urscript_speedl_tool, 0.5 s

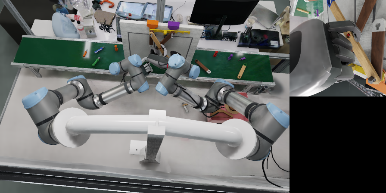R 102 1132 855, 23 27 93, -88 48 8, 24, tips -36 111 198, -34 150 201, -24 122 123, -46 121 109, -64 115 91. L 51 1265 852, 46 -11 88, 26 97 -2, 14, tips 40 114 192, 37 144 194, 26 121 119, 47 120 105, 66 113 87. Camera 1623, 0 92 40, 100 0 0

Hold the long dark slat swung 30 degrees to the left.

speedl(in_tool([0.001, 0.002, 0.000, 0.00, 0.00, 0.00]), a=5) # right
rq_move(255) # right
set_thumb([0.000, 0.000, 0.000]) # right
set_index([0.000, 0.000, 0.000]) # right
set_middle([0.000, 0.000, 0.000]) # right
set_ring([0.000, 0.000, 0.000]) # right
set_little([0.000, 0.000, 0.000]) # right
speedl(in_tool([-0.006, -0.006, -0.003, 0.00, 0.00, 0.03]), a=5) # left
rq_move(255) # left
set_thumb([0.000, 0.000, 0.000]) # left
set_index([0.000, 0.000, 0.000]) # left
set_middle([0.000, 0.000, 0.000]) # left
set_ring([0.000, 0.000, 0.000]) # left
set_little([0.000, 0.000, 0.000]) # left
